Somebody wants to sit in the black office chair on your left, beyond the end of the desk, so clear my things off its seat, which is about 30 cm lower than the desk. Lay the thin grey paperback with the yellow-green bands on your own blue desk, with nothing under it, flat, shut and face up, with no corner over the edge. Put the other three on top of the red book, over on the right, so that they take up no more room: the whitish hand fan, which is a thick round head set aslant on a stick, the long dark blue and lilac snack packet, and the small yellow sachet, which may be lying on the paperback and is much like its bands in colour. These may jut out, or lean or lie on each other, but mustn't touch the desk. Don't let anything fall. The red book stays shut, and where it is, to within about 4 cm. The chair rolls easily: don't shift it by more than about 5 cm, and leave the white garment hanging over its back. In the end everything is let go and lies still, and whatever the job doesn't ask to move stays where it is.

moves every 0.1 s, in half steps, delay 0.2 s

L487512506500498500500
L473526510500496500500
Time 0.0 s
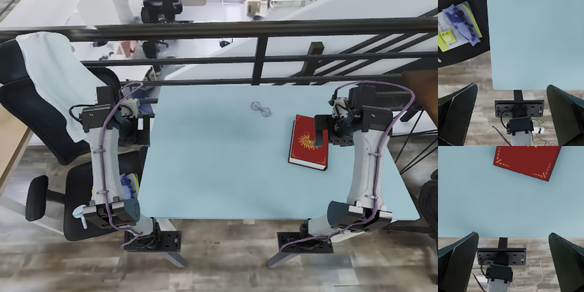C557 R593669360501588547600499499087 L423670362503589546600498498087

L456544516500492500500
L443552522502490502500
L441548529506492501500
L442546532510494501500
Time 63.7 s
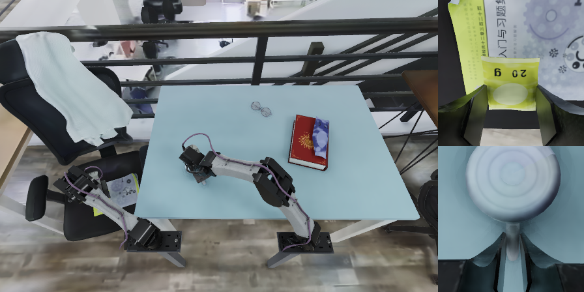C557 R477737362476589539584499554016 L336796362485587547595500531056

R565404515505516505490 L545404502499496496490
R566418511503516504490 L551410501499494494490
R572426510503516504490 L553408501499494494490
R572430510503516504490 L550408499499492494490
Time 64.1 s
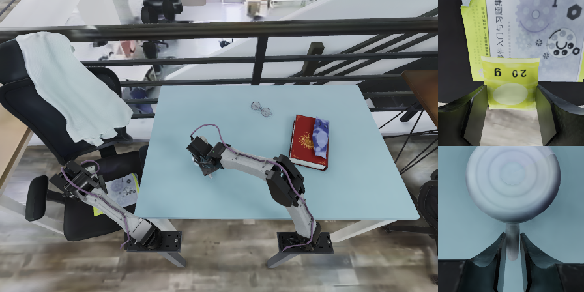C557 R484727366478588542588499548016 L341781362483587547595501531056

R574428512503516504490 L549402501499492494490
R573426514505518505490 L548402499499492494490
R570430512505516505490 L552408497497492494490
R574436512505518505490 L558408494497492492490
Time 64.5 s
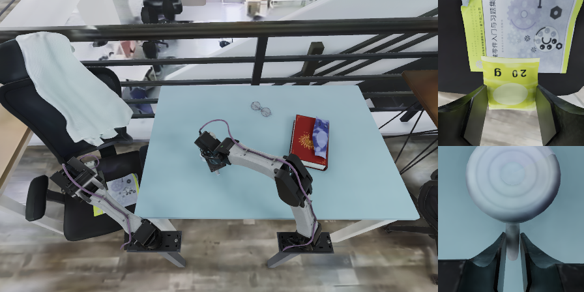C557 R493723368481589542590499543016 L345768362482586547594501533056

R574440512505518505490 L560408494497492492490
R576444509505518503490 L559410492497492492490
R576448511505516503490 L563410489497492492490
R576450509505516503490 L567412488497492492490
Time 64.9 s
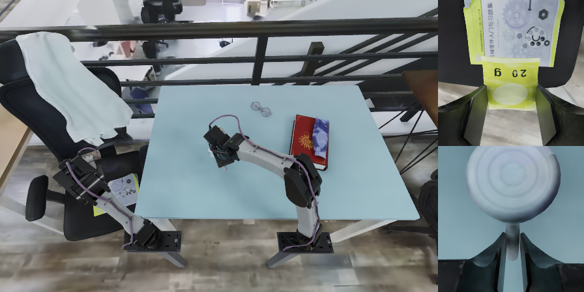C557 R501720370484589543593499537016 L350756362481586547594502534056

R576452509505516505490 L573412486497492490490
R557454504505512505490 L559438488497492490490
R555456504505512505490 L565442485497492490490
R557458504505512505490 L572446484495490491490
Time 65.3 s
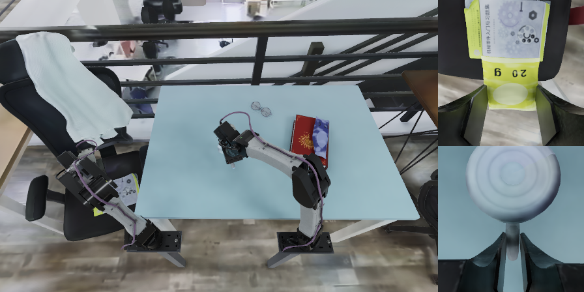C557 R511719373488589544596499529016 L357741363480586548593502535056

R567460505505512505490 L585434484495490491490
R555458504507510505490 L567442488497492494490
R551456507507510507490 L569446486499490494490
R551458507507508507490 L578454481497490492490
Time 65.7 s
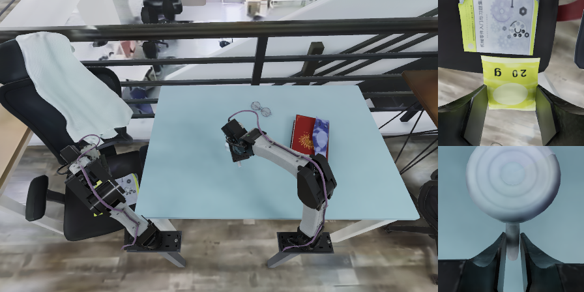C557 R519718375491589544597498522016 L365733363480586547593502537056

R562460507507510505490 L594452481495490491490
R551460507507508505490 L579456485497490494490
R549458505507508507490 L579462485497488494490
R551458505507508507490 L586472480495486495490
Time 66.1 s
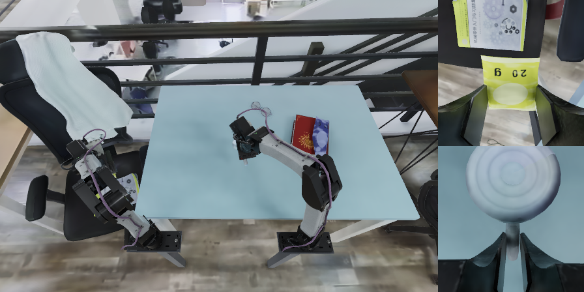C557 R526718377494589545599498516016 L374725363480586547593501537056

R561460505507510507490 L600472480495486493490
R549460505507506507490 L578474481497488494490
R549460503507506507490 L576478479497486494490
R551462505507506507490 L580488479497484496490
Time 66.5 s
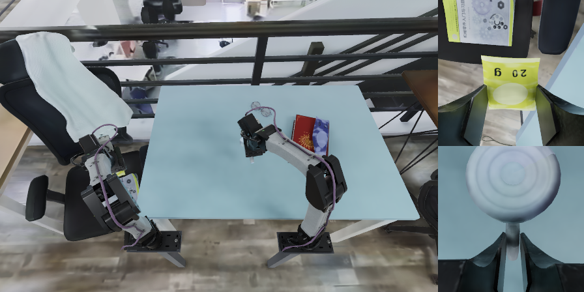C557 R534717379498589545599497510016 L387721364481586547592500538056

R555462504507508507490 L588492477495484497490
R564462507507510507490 L594492481497486496490
R568462509507510509490 L588494481497482496490
R555462504507506509490 L572498478497482496490
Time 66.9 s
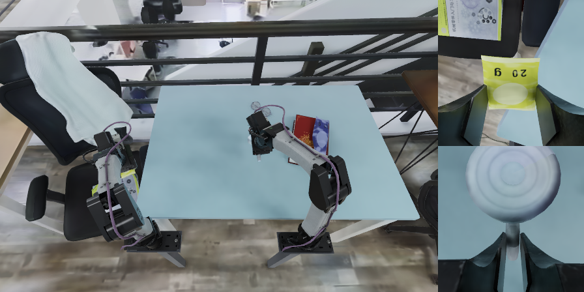C557 R541717381501589545600497505016 L397720363480587546592500540056

R559462506509508509490 L572502478498482498490
R560462508509508509490 L574504477498480498490
R547464505509504509490 L560502479498482500490
R556462510509506509490 L564502479500482500490
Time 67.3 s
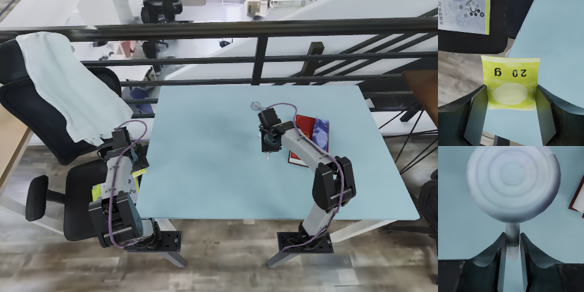C557 R553716384505589545600496496016 L412720363480587544591500542056

R558462512509508509490 L566502479500480500490
R546462510510506511490 L553502478500482500490
R552460511511508508490 L558500480500482500490
R555460514511506508490 L560502479500480500490
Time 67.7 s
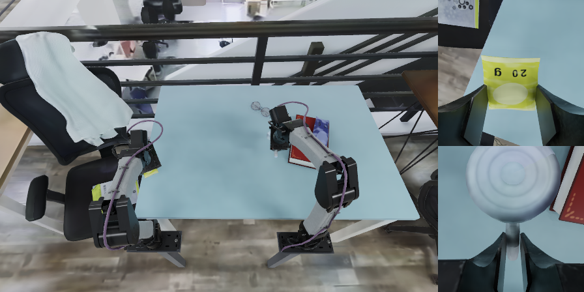C557 R563716386509590544599496488016 L424720364480588544591499542056

R542460512511504508490 L550502479498484502490
R551458517513506508490 L554504480498484502490
R553456521513508508490 L556506482498480502490
R541456520513504508490 L548504485498482502490
